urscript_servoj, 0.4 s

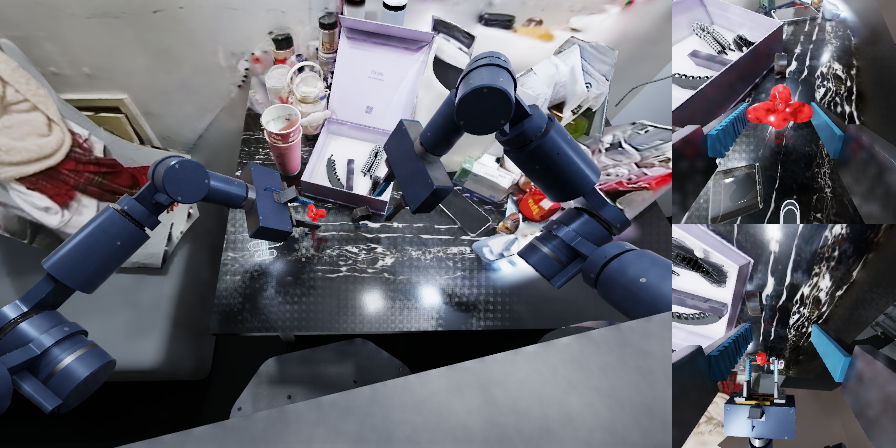R joints 143 -85 47 85 56 -104 -36, 481 -202 133, -2 34 -94, -100 -4 0, 56. L joints -121 -105 137 -63 -48 59 46, 524 -50 72, 0 -75 -66, -100 -5 5, 58. Torso joints 567. Base. Head -12 62. Camera 152 -16 705, 47 -12 -88, -21 -98 2
servoj([2.5006, -1.4822, 0.8132, 1.4855, 0.9823, -1.8162, -0.6303]) # right
rq_move(100) # right
servoj([-2.1075, -1.8255, 2.3912, -1.0957, -0.8437, 1.0326, 0.8076]) # left
rq_move(95) # left
set_torso([0.567])
set_base([0.000, 0.000, 0.0000])
set_head([-0.2073, 1.0830])

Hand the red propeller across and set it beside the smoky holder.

rq_move(102) # right
servoj([-2.0707, -1.5857, 2.1747, -1.1573, -1.0914, 1.0560, 1.1189]) # left
rq_move(111) # left
set_base([0.000, 0.000, -0.0002])
set_head([-0.2065, 1.0809])
